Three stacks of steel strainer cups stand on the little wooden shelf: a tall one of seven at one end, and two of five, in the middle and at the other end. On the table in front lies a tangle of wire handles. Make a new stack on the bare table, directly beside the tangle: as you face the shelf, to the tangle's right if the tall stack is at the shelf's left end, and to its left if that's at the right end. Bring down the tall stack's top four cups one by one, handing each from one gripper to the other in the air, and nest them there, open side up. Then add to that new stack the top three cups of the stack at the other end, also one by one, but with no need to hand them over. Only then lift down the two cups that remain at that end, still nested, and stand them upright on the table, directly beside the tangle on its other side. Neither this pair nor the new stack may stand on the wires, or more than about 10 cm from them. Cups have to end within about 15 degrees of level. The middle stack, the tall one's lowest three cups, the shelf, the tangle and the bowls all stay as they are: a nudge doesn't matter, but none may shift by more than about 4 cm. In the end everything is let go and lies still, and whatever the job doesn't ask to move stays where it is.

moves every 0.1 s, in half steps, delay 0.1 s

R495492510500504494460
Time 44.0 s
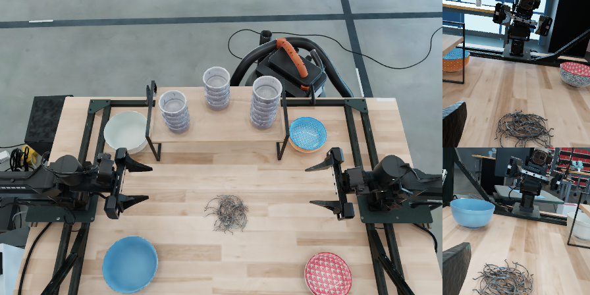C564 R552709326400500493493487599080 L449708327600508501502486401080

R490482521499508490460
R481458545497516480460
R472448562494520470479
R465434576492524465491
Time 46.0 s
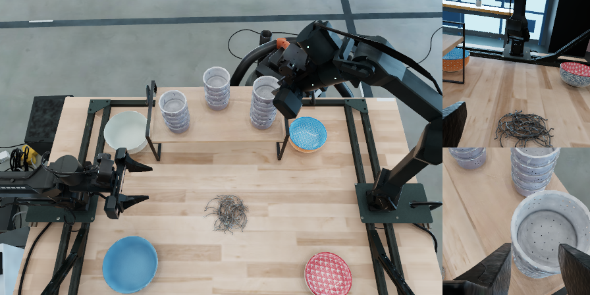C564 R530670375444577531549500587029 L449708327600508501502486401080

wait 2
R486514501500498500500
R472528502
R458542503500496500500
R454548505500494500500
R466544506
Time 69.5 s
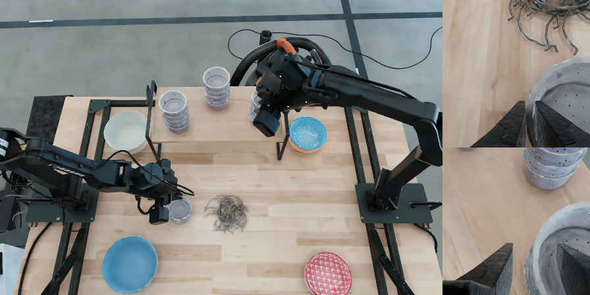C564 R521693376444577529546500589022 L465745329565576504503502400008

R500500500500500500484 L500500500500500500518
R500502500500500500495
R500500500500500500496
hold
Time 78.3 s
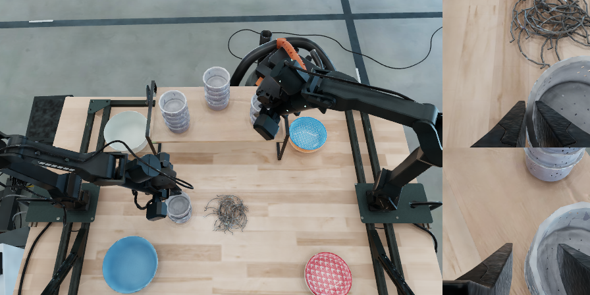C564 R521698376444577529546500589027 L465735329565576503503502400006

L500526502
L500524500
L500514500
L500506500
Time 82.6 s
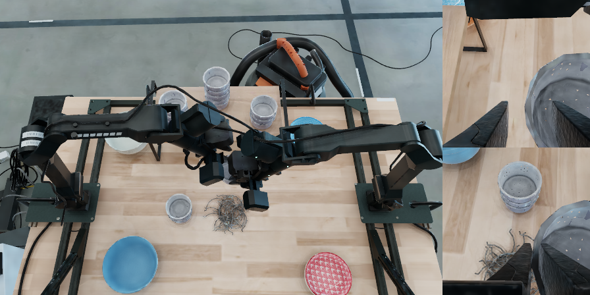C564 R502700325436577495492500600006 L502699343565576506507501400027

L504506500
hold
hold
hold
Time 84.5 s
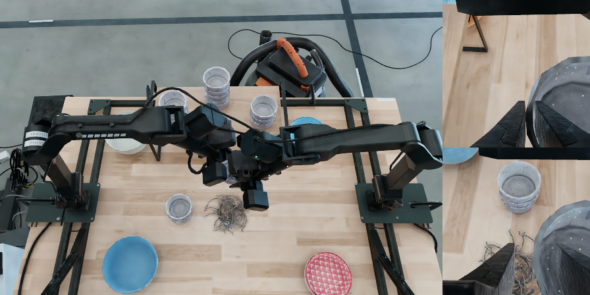C564 R502700325436577495493500600026 L504700343565576506508502400006

hold
hold
hold
R512484503 L486516499
R524470504 L474530496
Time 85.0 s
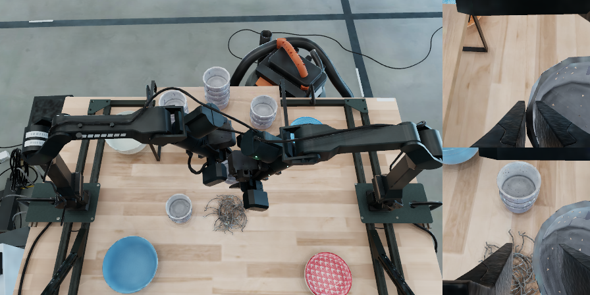C564 R502700325436577495493500600027 L503701343565576506508502400006

R549466517500508502500 L439554488500502500494
R568474533502516504500 L409564482
R593484551502524506500 L389576478500504500494
R608486560499530508500 L383578476500506500494
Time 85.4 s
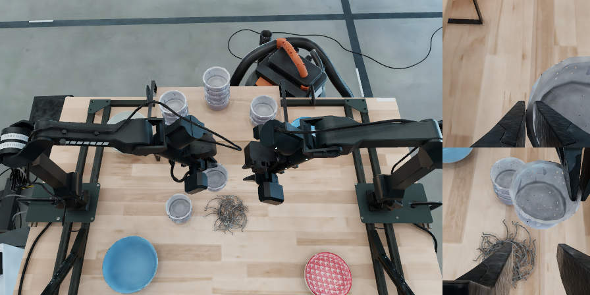C564 R513694330435576500499500600027 L489711340565576506507502400006

R616486564499534508500 L395568479
R616488564501534508500 L409560484500504500494
R616486564503532508500 L439540488
R616486564503532508500 L461528491
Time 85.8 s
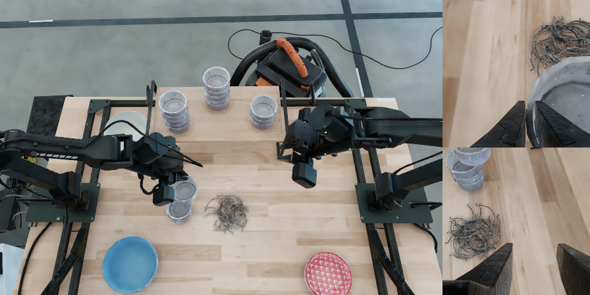C564 R535690342432571515522500598027 L469724336565576503504501400006

R602488555501528508500 L484510497
R587492548502524506500 L494504500
R560494534502516504500
R541496521502512502500
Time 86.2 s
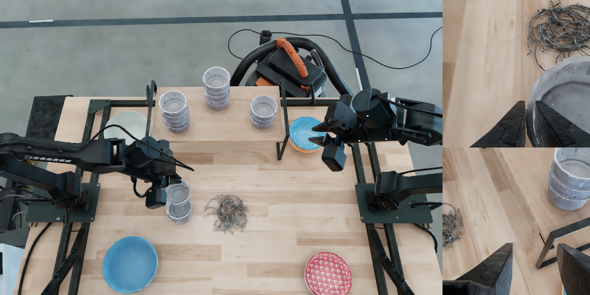C564 R554687353432568529540500592027 L466726336565576503503501400006

R517498509
R506500502
hold
hold
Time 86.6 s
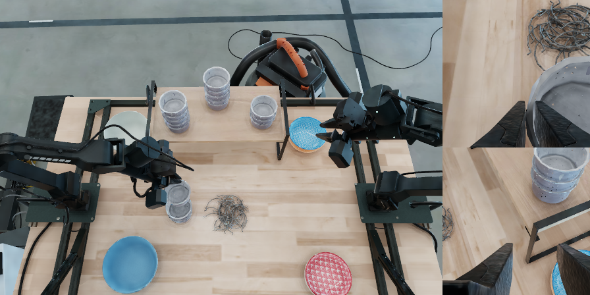C564 R558687355433567532543499590027 L466726335565576503503501400006

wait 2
L501504486
L500506474
L498516468
L498522470
L499528484
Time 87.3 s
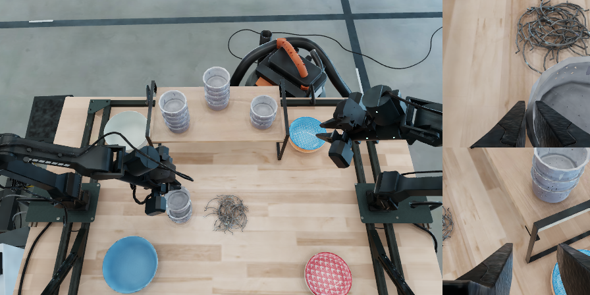C564 R558687355433567532543499590027 L466728330565576503503502400006

L500528496
L500528502
L500524498
L500514498
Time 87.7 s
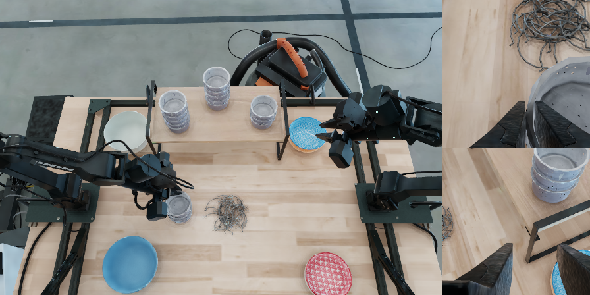C564 R558687355433567532543499590027 L466733329565576503503501400006

L500504500
hold
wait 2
L500502500500500500522
L500500500500500500522
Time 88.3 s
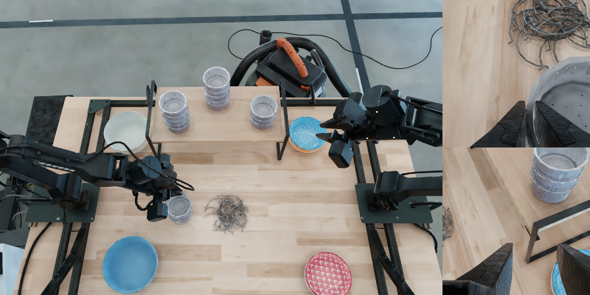C564 R558687355433567532543499590027 L466734329565576503503501400007

L500502500500500500518
hold
hold
hold
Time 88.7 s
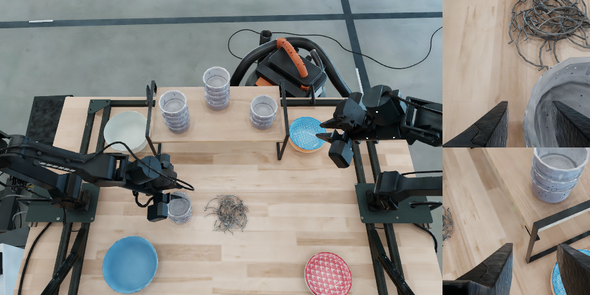C564 R558687355433567532543499590027 L466734329565576503503501400027

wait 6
L496480500
L492462501
L488438523500494500500
L485424545500486500500
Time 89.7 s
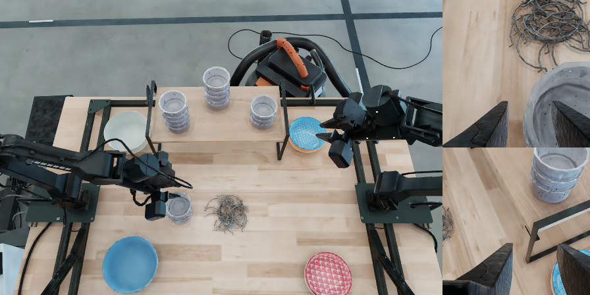C564 R558687355433567532543499590027 L465730330565576504504502400027

L483412571500476500500
L480410585500470500500
L479410595500466500500
L479410597500466500500
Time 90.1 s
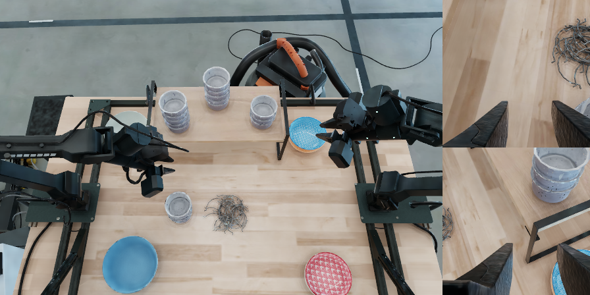C564 R558687355433567532543499590027 L461712344564576515521502402027

L479416599500466500500
L477420601500466500500
L477426603500464500500
L477428605500464500500
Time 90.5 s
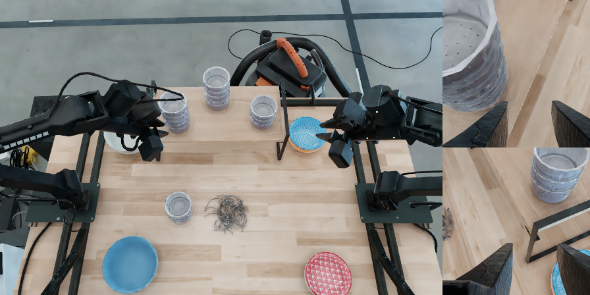C564 R558687355433567532543499590027 L457696365558576530544501410027

L479440593500468500500
L480448581500472500500
L488466555500480500500
L491476537500486500500
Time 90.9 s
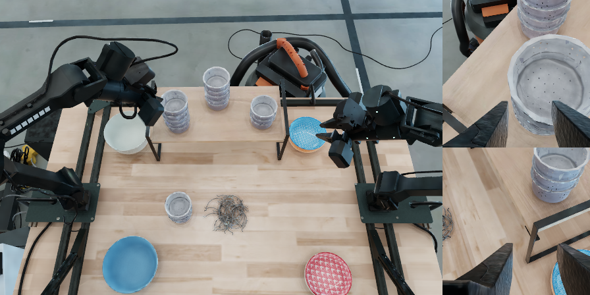C564 R558687355433567532543499590027 L453684382551576541562501421027

L497490516
L498496506
hold
hold
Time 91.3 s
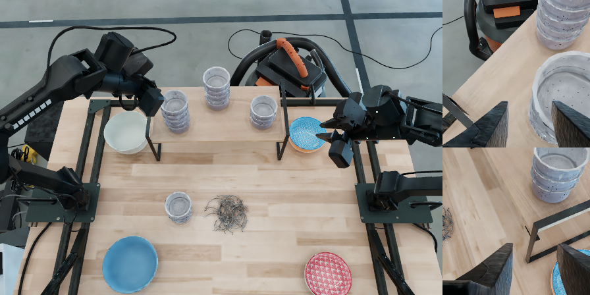C564 R558687355433567532543499590027 L452682385549576543565501424027

hold
L510512505
L519522509500502500500
L527536512500504500500
L531544514
L523540512
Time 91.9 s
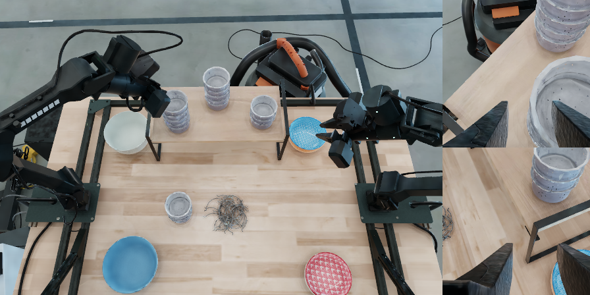C564 R558687355433567532543499590027 L456687387549576543564501424027

L514532507
L504516502
L500506500
hold
